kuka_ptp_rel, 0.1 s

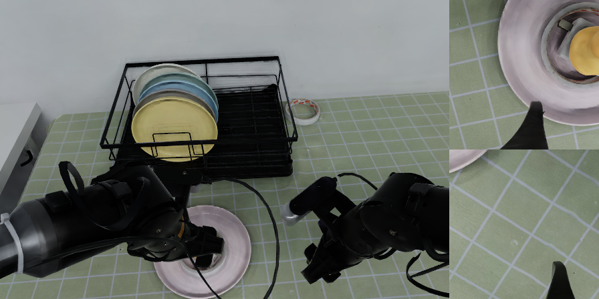R joints 40 88 -46 -5 38 6, 239 -119 88, 18 14 -97, 60 -80 0, 51. L joints -46 87 -54 13 51 -45, 238 112 123, 22 -2 -97, -18 -98 -2, 66. Camera 25 23 599, 66 3 -75, 0 -100 -4

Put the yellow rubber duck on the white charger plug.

R: GRIP(49.7)
L: PTP_REL {A1 0.06, A2 0.10, A3 -0.12, A4 -0.11, A5 0.14, A6 0.03}
L: GRIP(66.0)
